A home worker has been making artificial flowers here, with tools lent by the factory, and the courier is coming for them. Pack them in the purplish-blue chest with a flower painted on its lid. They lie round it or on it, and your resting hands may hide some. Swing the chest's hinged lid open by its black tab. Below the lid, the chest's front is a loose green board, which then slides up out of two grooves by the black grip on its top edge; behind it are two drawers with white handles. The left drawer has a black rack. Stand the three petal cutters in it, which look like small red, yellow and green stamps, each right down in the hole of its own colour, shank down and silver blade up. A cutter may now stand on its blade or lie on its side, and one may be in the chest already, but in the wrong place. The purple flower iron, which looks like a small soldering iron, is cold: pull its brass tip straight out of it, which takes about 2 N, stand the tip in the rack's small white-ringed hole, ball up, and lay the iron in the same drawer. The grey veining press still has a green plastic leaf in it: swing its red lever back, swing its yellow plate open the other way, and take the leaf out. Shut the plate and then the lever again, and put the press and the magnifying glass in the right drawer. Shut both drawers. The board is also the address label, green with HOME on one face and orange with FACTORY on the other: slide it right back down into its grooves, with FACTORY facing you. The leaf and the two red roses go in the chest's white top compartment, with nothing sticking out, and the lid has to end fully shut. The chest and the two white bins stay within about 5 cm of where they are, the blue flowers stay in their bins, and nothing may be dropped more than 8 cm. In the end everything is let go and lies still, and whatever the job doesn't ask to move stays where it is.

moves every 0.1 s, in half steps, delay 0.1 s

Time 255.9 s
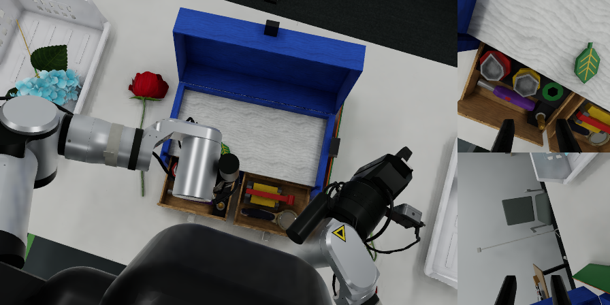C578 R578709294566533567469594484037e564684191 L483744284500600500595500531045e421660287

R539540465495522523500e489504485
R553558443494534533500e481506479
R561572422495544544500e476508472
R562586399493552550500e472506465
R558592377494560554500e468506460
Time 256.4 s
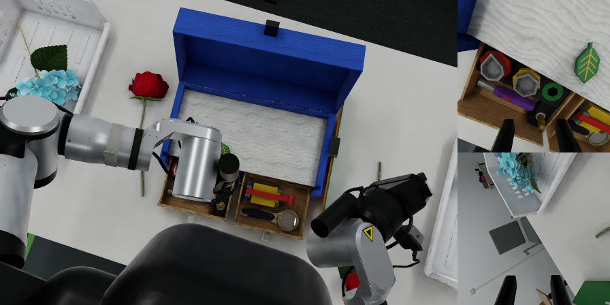C578 R592725279569559543437577496037e560685186 L483744284500600500595500531045e421660287

R546594360497566558500e465504455
R531592346498570559500e462502451
R517582340499574557500e462500451
R500570341501576556500e460496452
R487558345504572551500e459494450
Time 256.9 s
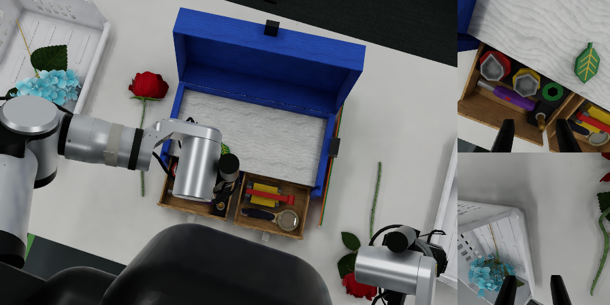C578 R598746241542591506418535545037e551685175 L483744284500600500595500531045e421660287

R479542354504570547500e457490451
R474528365505566542500e461488456
R474516384506562534500e462488460
R475508401507554527500e466488465
R477502421507542521500e472488471
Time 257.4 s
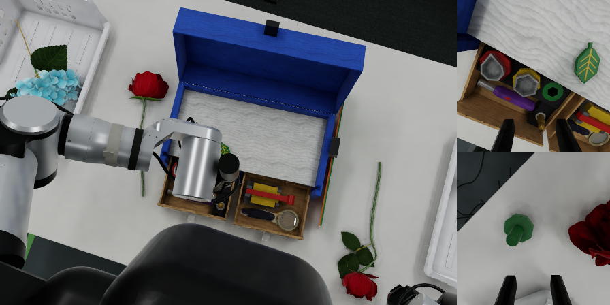C578 R592753211507600498449505586037e542683165 L483744284500600500595500531045e421660287

R484498442505532515500e479490479
R491498465500518508500e488494489
R498500486501508502500e496498495
R499502496
R499500496
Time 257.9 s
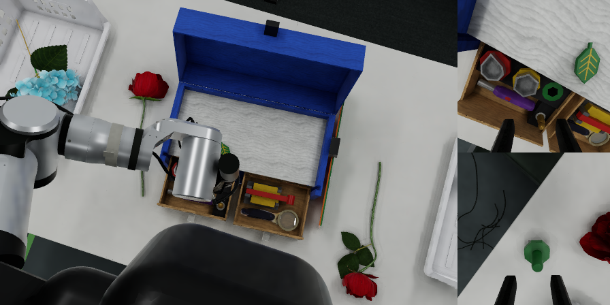C578 R589752203500600500462500593037e539681161 L483744284500600500595500531045e421660287

hold
hold
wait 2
R501508502
R500516506500498500500
R499522509e526490490
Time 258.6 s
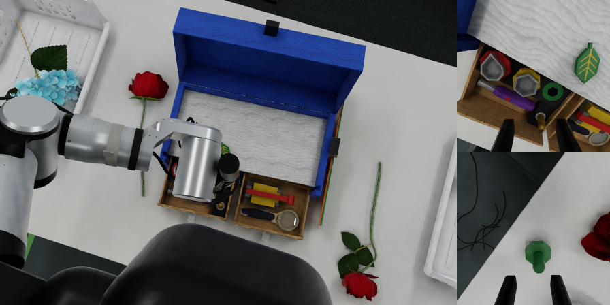C578 R590754203501600500463500593037e539681161 L483744284500600500595500531045e421660287

R499526509e533486485
R502522499
R502524499
R501528502e522494495
R500522500e526490490
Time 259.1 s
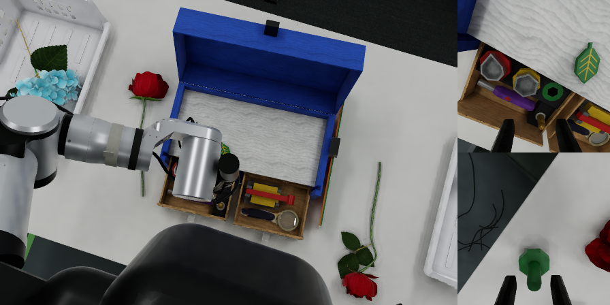C578 R589760205500600501463499593037e543680160 L483744284501600500595500531045e421660287

R501508496498496501462
R501502497498498501462
R500500500498498501477
R500500500498498501485
R500500500500498500485
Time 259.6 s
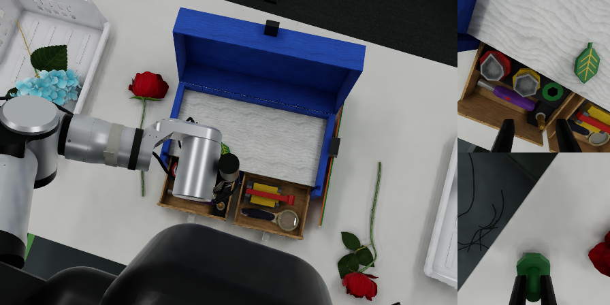C578 R589761204500600500461500592016e545678159 L483744284501600500595500531045e421660287

R500500500500500500485
R500486500
R499470498
R500464500
R500466500503498501490e517480480
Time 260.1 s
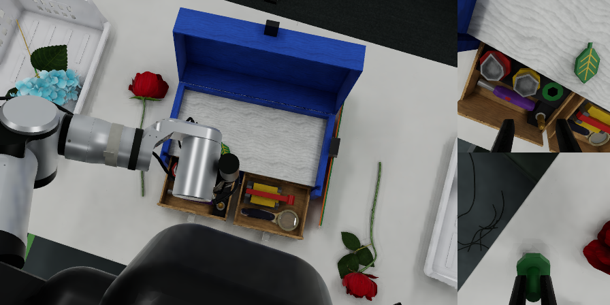C578 R589757205500600500461500592016e546677157 L483744284501600500595500531045e421660287

R494470506504498505490e521480481
R493474504502496506490
R470464518509492516490
R453450530516490524490
R450444535519490526490
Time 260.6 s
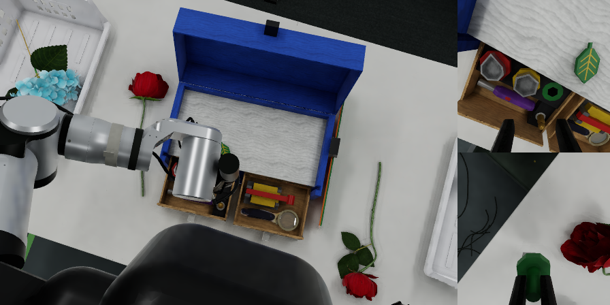C578 R582748209486599508458487590016e549674154 L483744284501600500595500531045e421660287

R450444535519490526490
R450444533519490526490e521482487
R451444532519490526490e525480488
R475468514509494514490
R497492503
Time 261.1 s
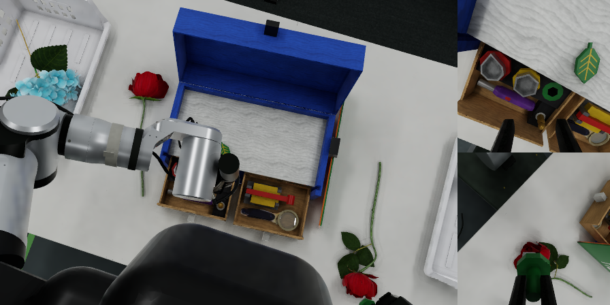C578 R569735217464591520456465583016e552671152 L483744284501600500595500531045e421661287

hold
hold
L499500498496496501500e502502499
L498502488489482504500e500510494
L500506475478466503500e500520485
L501508456466450505500e497532476
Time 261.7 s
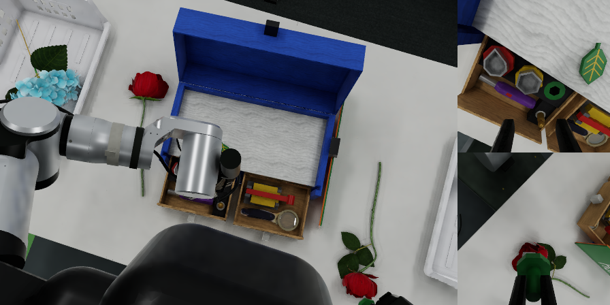C578 R569735217464591520456465583016e553671152 L483745281500600492591504542045e421663285

L503506442454434508500e494540468
L507498431442424510500e494546460
L512488425432418511500e489548453
L520476424422412512500e487550445
L525464431414410513500e487550439
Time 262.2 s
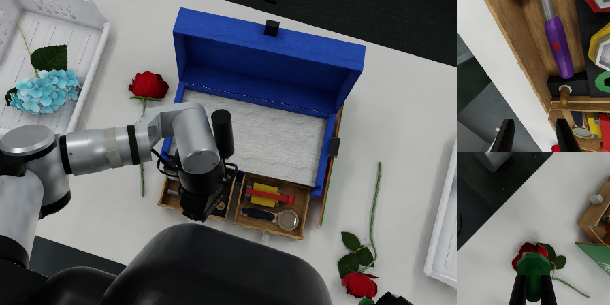C578 R569735217464591520456465583016e553671152 L486742264513582444543546577045e419673275

L527450445405410511500e485548433
L525440465400412509500e482544430
L518436490401416504500e482538428
L504440513403422499500e482534428
L489448533408428493500e485528431
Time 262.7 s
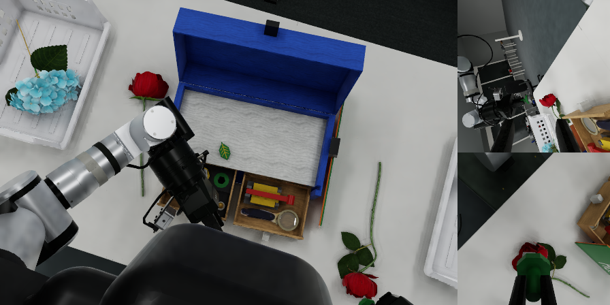C578 R569735217464591520456465583016e553671152 L491726258565519426495598521045e415683259

L474458544417436490500e486522437
L463470547429444489500e488516443
L459480542442454489500e491512451
L463490530458466492500e492508463
L474496519477480495500e495504477
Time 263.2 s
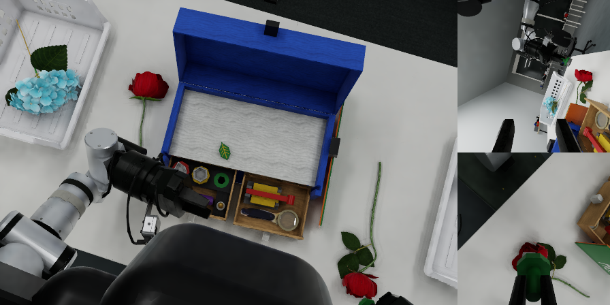C578 R569735217464591520456465583016e553671152 L484718268591478464507592462045e413687247

L488498508491492497500e500502492
L497498503
hold
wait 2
R480502517504498505490e500506506
R426506563517492522490e493524525
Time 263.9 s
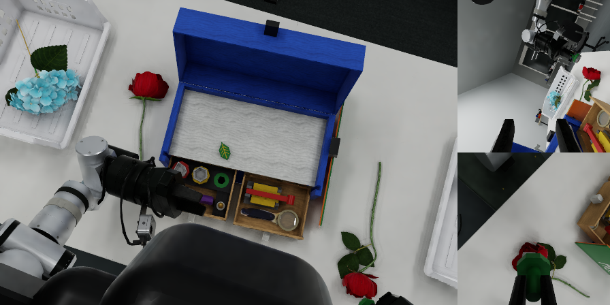C578 R569735218464591520456464582016e552673154 L482718269591476468509591459045e412688245

R354502622533484544490e486544548
R296482659544480560490e479558572
R267450666548476567490e472560584
R262420649544474568490e468554592
R284404619539474563490e469544589
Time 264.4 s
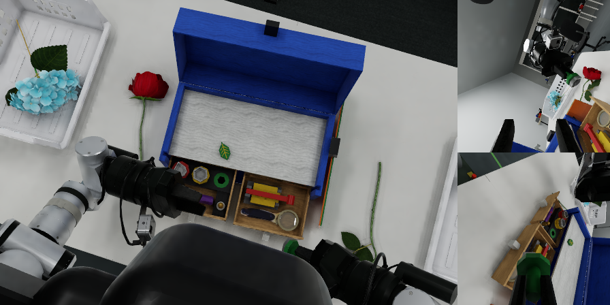C578 R519727253421550536475420555016e548683167 L482718269592476468510590458045e412688244

R330410579528478550490e475530573
R396440541515486529490e483518545
R455472516508494512490e491508519
R489492504
hold
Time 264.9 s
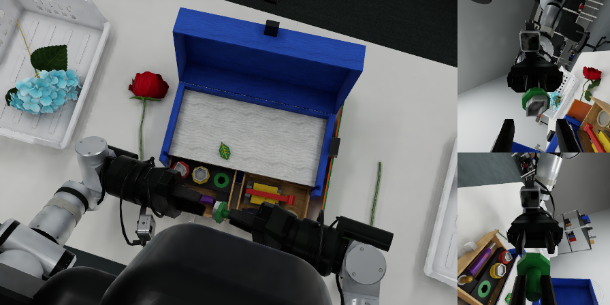C578 R496714264409525532490409541016e544688179 L482718269592476468510590458045e412688244

hold
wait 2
L510500497500500500507
L517498495500500500507
L515498495
L515498493
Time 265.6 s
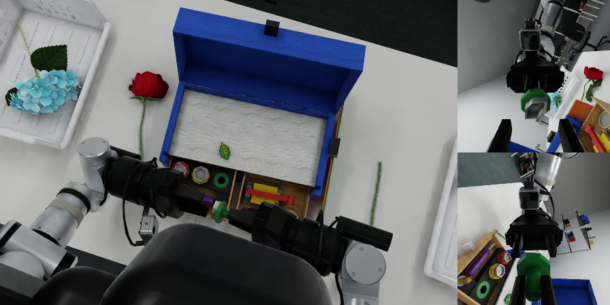C578 R495714264408524532491409541016e544688179 L484717269592475469510590458051e413688244

L516498491e487496504
L517498488e485496507
L512502486501506504500
L512500490
L510500493
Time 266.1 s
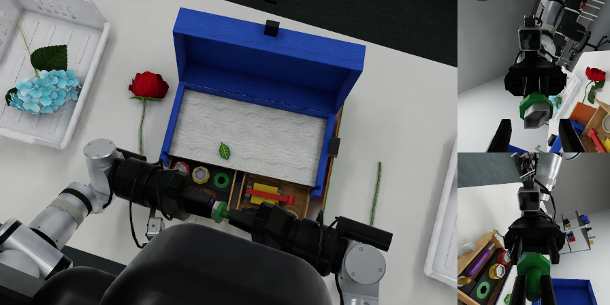C578 R495714264408524532491409541016e544688179 L487716268592476468510591459051e411688244

L510500493
L510500491
L510500491
L510500491
L510500491e492496507
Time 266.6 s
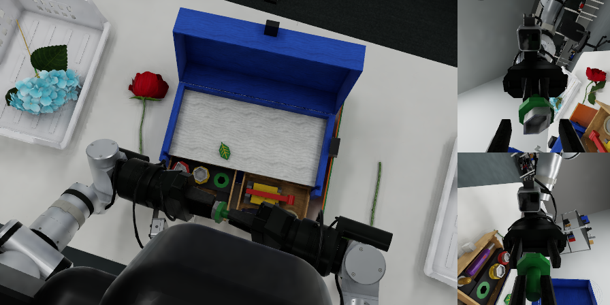C578 R495714264408524532491409541016e544688179 L489716267592476468510591459051e411688243

L510500491e492496509
L508502491
L511498494
L511498494
L510498493
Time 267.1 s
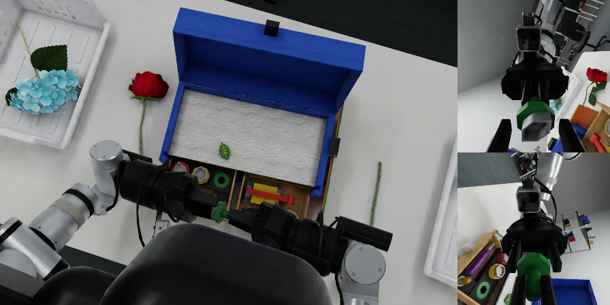C578 R495714264408524532491409541016e544688179 L491716267592476468509590459051e411688244

L510500491
L510500491
L510500491
L506500492500502500460
L504502492500502500460
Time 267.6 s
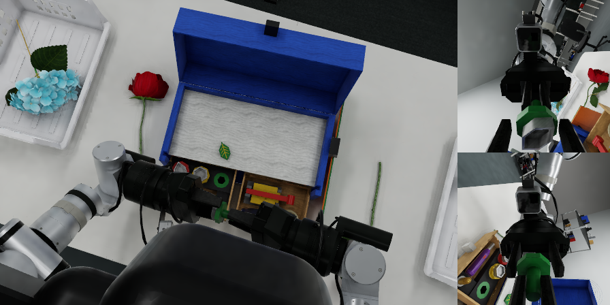C578 R495714264408524532491409541016e544688179 L492715266592476468509591459039e411688243

L503500495500502500461
L503500495500502500462
L503500495500502500462
L503500495
L503500495
L503500495
L503500495
L503500495
L503500495
L503500495
L503500495
R501500502499500498523 L503500495
R501500502499500498523 L503500495
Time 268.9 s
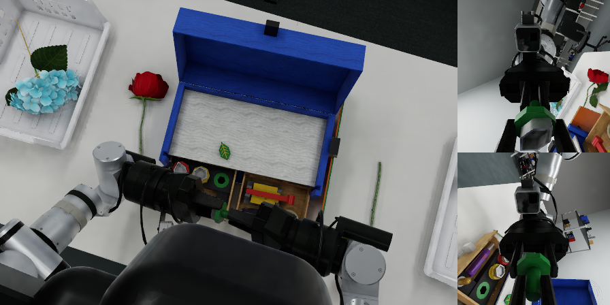C578 R495714264409524532490409541019e544688179 L492715266592476468509590458039e411688243

R500500500500500500518
hold
hold
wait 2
R508498498
R515496495
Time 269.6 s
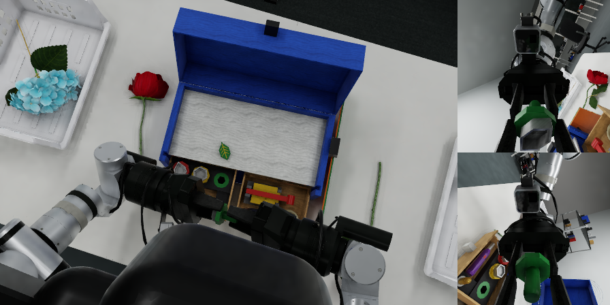C578 R495714264408524532490409541037e545688179 L493715265591476467509590458039e411688243

R521496493e536490493
R519496494e542490493
R516500491
R513498494
R513498496
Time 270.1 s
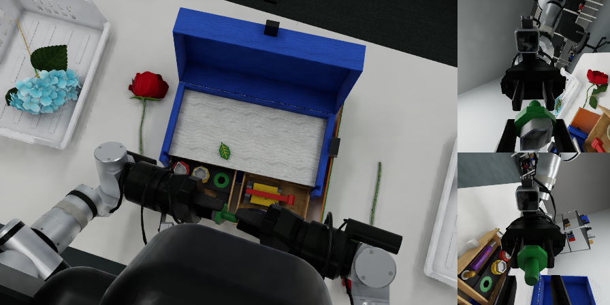C578 R499713263408524532490409541037e550686178 L493715265591476467509591458039e411688243

R513498496
R511498496e522492495
R510498497e522492497
R508500493
R509498495
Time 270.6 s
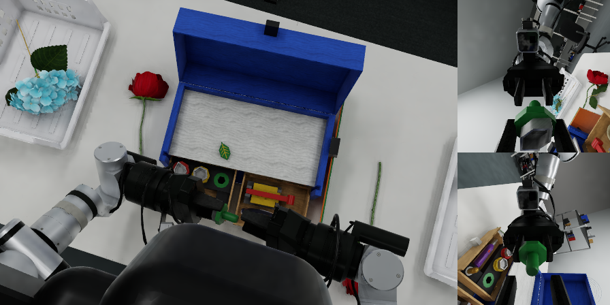C578 R502712262408524532490409541037e553685177 L493715265591476467509591458039e411688243

R510498497
R510498497
R510498497
R510498497
R510498497
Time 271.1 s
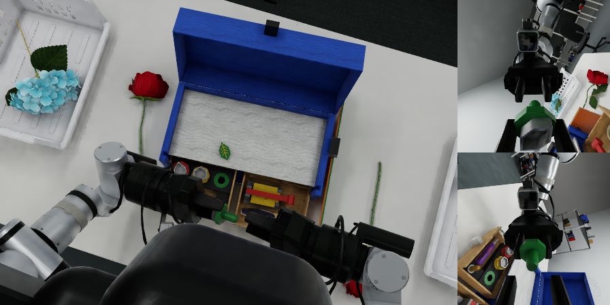C578 R504712261408524532490409541037e554685176 L493715265591476467509591458039e411688243

R510498497
R510498497
R508500498
hold
hold
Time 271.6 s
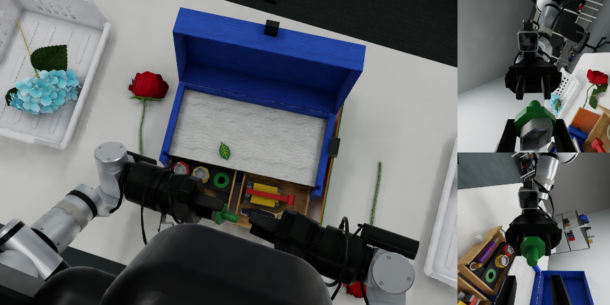C578 R505711261408524532490409541037e555684176 L493715265591476467509591458039e411688243

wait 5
R500492500
R500484500
R500482500
R501484502502498499500
R503486503501496497526
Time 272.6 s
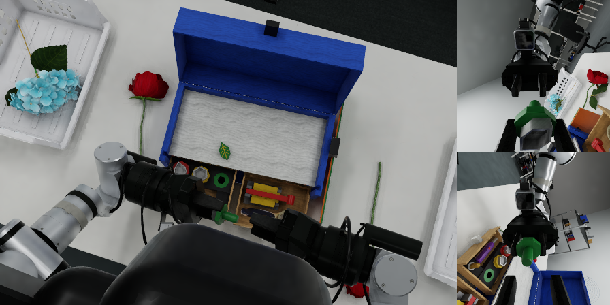C578 R506709261408524532490409541037e557684177 L493715265591476467509591458039e411688243

R504486507501496497526
R524468524507486489515
R542450541511474482500
R553440555514470479500
R551440555514472479500
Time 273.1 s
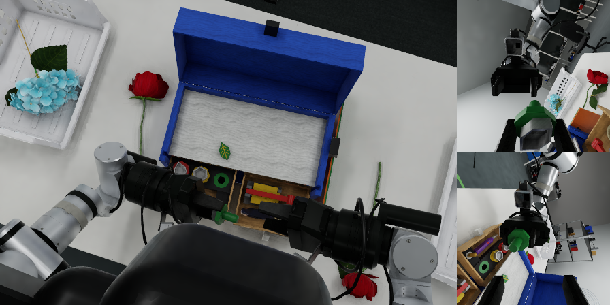C578 R513700266407532518475409534063e566681189 L493715265591476467509591458039e411688243

R551440555516472478500
R550438553514470479500
R530460537510482486500
R507484517505496494500
hold
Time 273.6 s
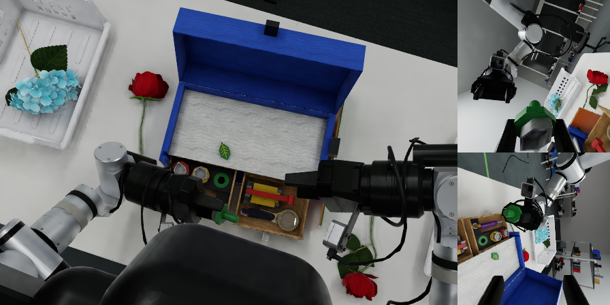C578 R522689276410543505458411520063e577675208 L493715265591476467509591458039e411688243

hold
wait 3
R497504503502498499500e499500504
R490516507505492496500e498498515
R480532515512484490500e497496530
R469546520516478484500e493492544
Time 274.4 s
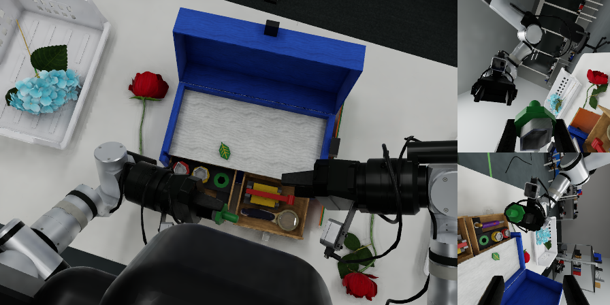C578 R520693277412547502454412514063e576674212 L493715265591476467509591458039e411688243

R463558522521470479500e490490556
R463570522525462473500e487484565
R467582523528456468500e485478572
R480590523530450461500e484472574
R501594523532442456500e480466577
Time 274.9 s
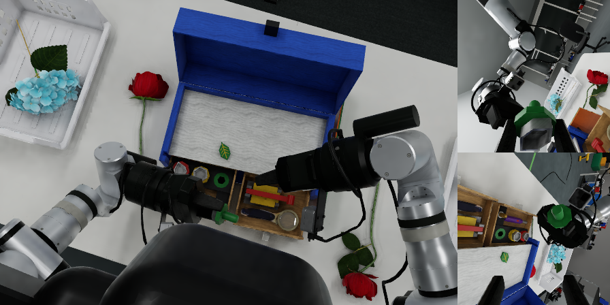C578 R513714282430570486434429474063e574669226 L493715265591476467509591458039e411688243

R523590526532438454500e478462576
R546584534531436451500e477458572
R570570541530434449500e477454566
R591554549527436447500e477452560
R604534557524438449500e477452553
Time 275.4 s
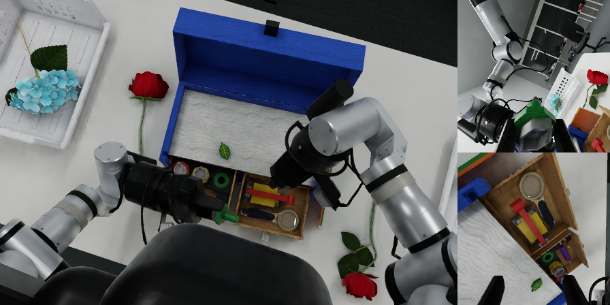C578 R528736290480596482445474421063e569660243 L493715265591476467509591458039e411688243

R608514562518444450500e477456547
R601496562513452456500e479460540
R587486556511460463500e482466531
R565482547507472470500e488474523
R538486528503484482500e490484514
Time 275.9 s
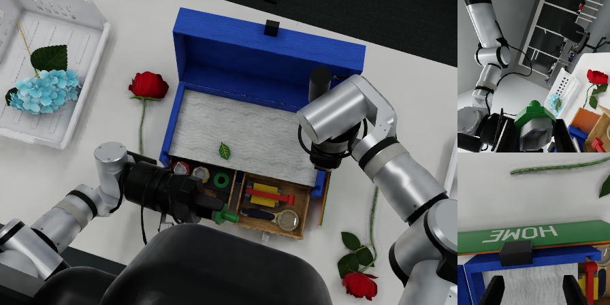C578 R553737303522597493476499403063e565651251 L493715265591476467509591458039e411688243

R511492513502494493500e495492506
R499498504
hold
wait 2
L503500497504502501490e501500502
L510502486515510502490e503498510
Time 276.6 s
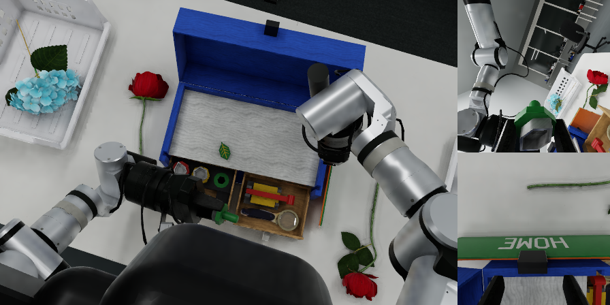C578 R554736305525597495479500402063e564650253 L493715265591476467509591459039e411688244

L518504471528520502490e507496521
L524508457540530502490e510494532
L526516448555540502490e513492542
L519524446565548500490e516488550
L510532451575554497490e517484553
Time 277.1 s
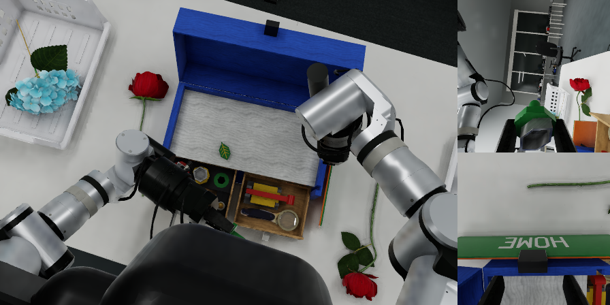C578 R554736305525597495479500402063e564650253 L498719253576499435501600499039e414686252

L498544461582560495490e518480557
L488552476586564494490e519476561
L479556498587568491490e521472560
L474556523588572487490e521468560
L473552546588574487490e521464560
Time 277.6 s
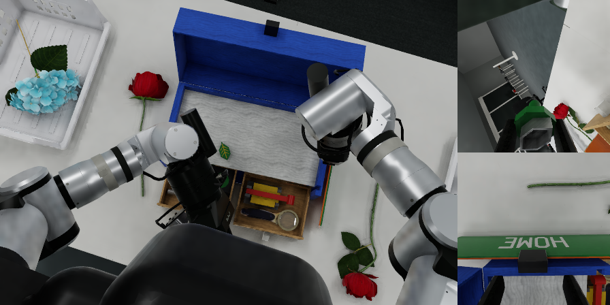C578 R554736305525597495479500402063e564650253 L494734249533555423530571564039e419680266

L474544569584574488490e520462557
L480530584578574488490e521460552
L487518592574572489490e519460548
L495506592567568492490e516460543
L500494588558560492490e514462538
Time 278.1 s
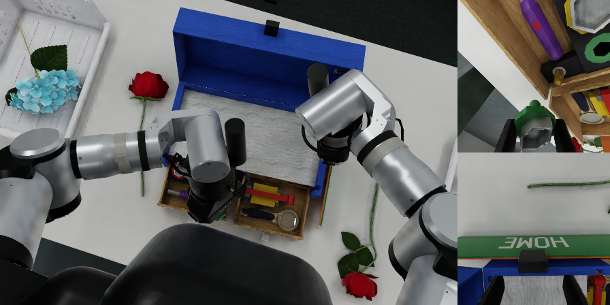C578 R554736305525597495479500402063e564650253 L489742271502595468579518558039e424671279

L506486578549552495490e510466531
L505484563539542498490e509474522
L506486546529530497490e505480517
L504492526516516499490e501488510
L501498510506506500490e501494504
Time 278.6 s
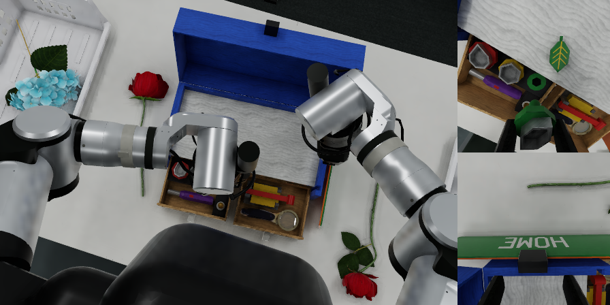C578 R554736305525597495479500402063e564650253 L490738285500600499595500532039e426665284

hold
hold
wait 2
L500510500
L502520499
L499526498
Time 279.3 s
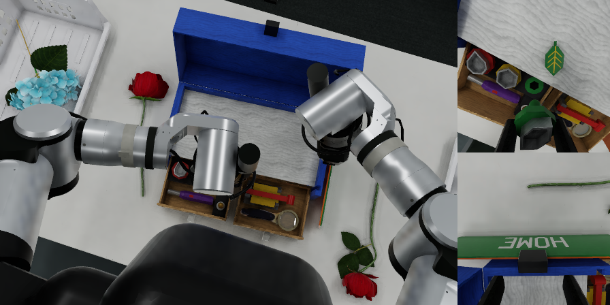C578 R554736305525597495479500402063e564650253 L491740286500600500595500531039e427664285

L498524494
L499520496
L499518496
L499518498
L499518498
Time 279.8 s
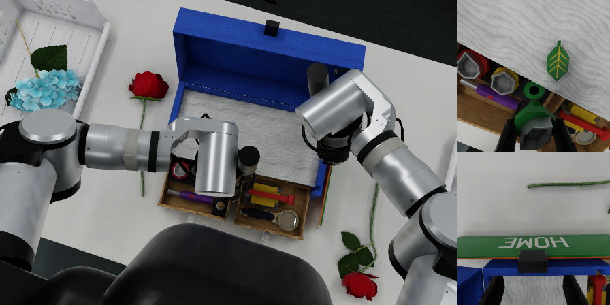C578 R554736305525597495479500402063e564650253 L491745286500600500595500531039e427666283

L499516498
L499514496
L499512496
L499510496
L499510498
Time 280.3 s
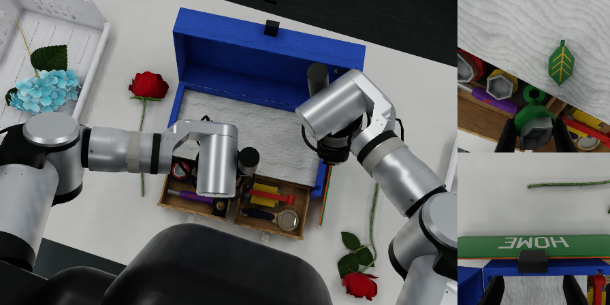C578 R554736305525597495479500402063e564650253 L491747285500600500595500531039e428667282

L499510498
L499510498
L499510498
L499510498
L499510498
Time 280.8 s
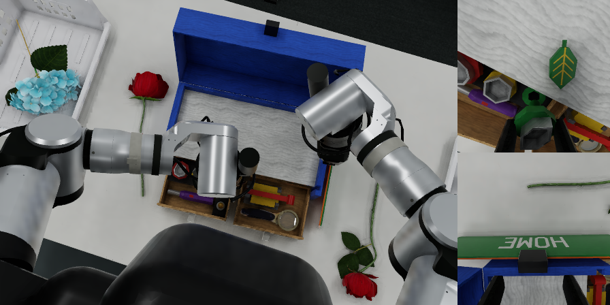C578 R554736305525597495479500402063e564650253 L491749285500600500595500531039e428668282

L497510497
L497510497
L499510498
L499510498
L499510498
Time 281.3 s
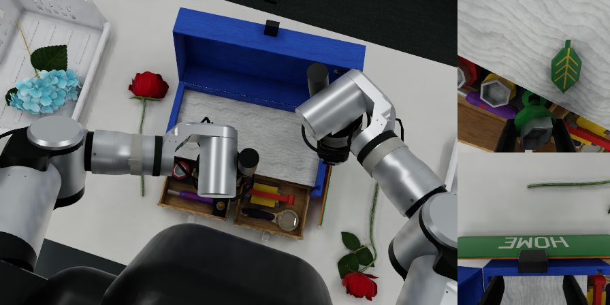C578 R554736305525597495479500402063e564650253 L491751285500600500595500531039e429668281

L497506499
L499504498
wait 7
L499502498
L499506498
L499508498
L500506500
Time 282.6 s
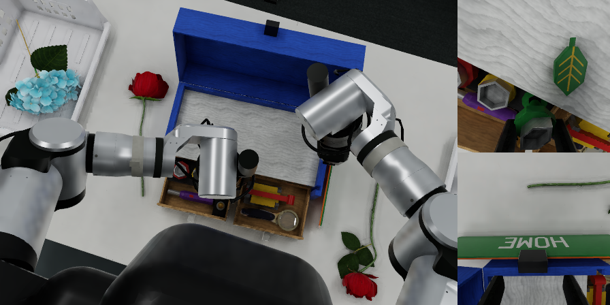C578 R554736305525597495479500402063e564650253 L491753285500600500595500531039e429669281

L500506500
L500506500
L499504498
L500504500
L500506500
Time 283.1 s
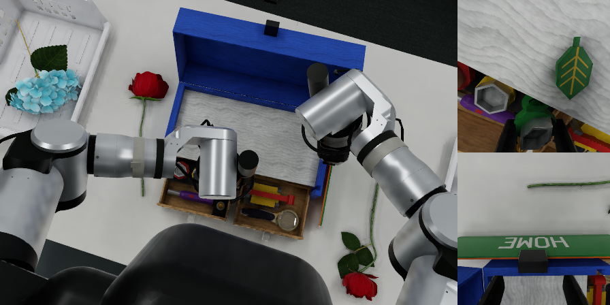C578 R554736305525597495479500402063e564650253 L491754285500600500595500531039e429669280

L500506500
L499506498
L499508498
L499508498
L500508500
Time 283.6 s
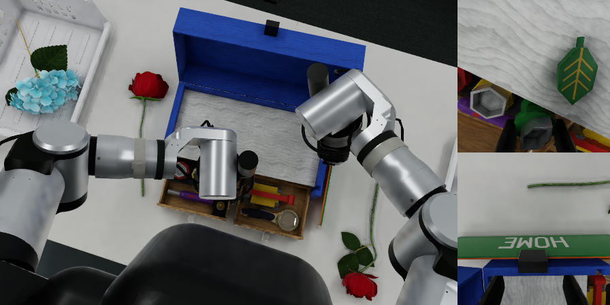C578 R554736305525597495479500402063e564650253 L491756285500600500595500531039e430670280

L500508500
L499508498
L499506498
L500506500
L500508500
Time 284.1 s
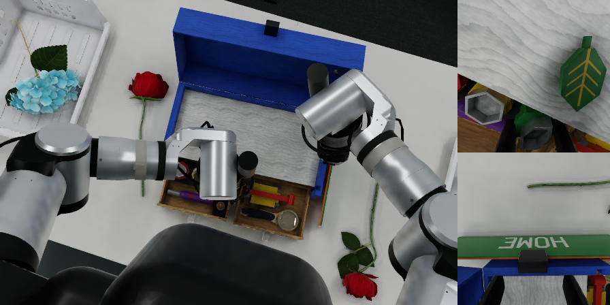C578 R554736305525597495479500402063e564650253 L491758285500600500595500531039e430671279

L500508500
L499508498
hold
hold
hold
